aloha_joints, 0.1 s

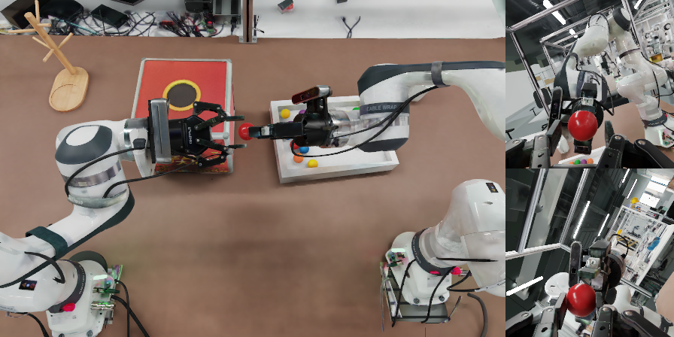R joints 85 -21 -39 -151 124 111 -90, 238 -11 471, -13 95 28, 44 31 -84, 34. L joints -14 -35 -36 -151 -130 119 145, 239 10 473, 2 -100 0, -94 -2 -34, 52. Camera -73 23 1027, 38 -5 -92, -9 -100 2
[-0.238, -0.607, -0.637, -2.639, -2.275, 2.080, 2.532, 0.61, 1.489, -0.363, -0.686, -2.633, 2.168, 1.934, -1.574, 0.40]

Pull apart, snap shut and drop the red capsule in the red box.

[-0.238, -0.606, -0.637, -2.637, -2.275, 2.081, 2.532, 0.57, 1.489, -0.363, -0.686, -2.633, 2.168, 1.934, -1.574, 0.00]
